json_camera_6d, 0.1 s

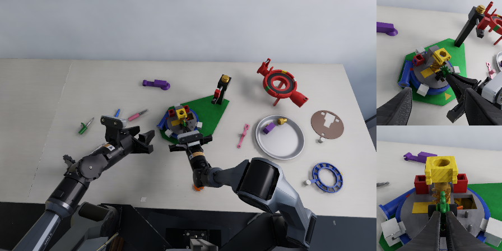R -10 16 861, -27 -69 67, 96 -24 14, 5. L -139 20 694, 48 -39 78, 88 21 -44, 52. Camera 871, 0 -42 -91
{"right": {"position": [-0.010, 0.016, 0.861], "rotation": [-0.064, -0.686, -0.724, 0.959, -0.242, 0.145], "gripper": 0.005}, "left": {"position": [-0.139, 0.020, 0.694], "rotation": [-0.006, -0.895, -0.446, 0.875, 0.211, -0.436], "gripper": 0.052}}

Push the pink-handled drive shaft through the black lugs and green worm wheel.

{"right": {"position": [-0.010, 0.019, 0.865], "rotation": [-0.084, -0.697, -0.712, 0.957, -0.256, 0.137], "gripper": 0.000}, "left": {"position": [-0.139, 0.020, 0.694], "rotation": [-0.008, -0.895, -0.447, 0.875, 0.210, -0.437], "gripper": 0.052}}
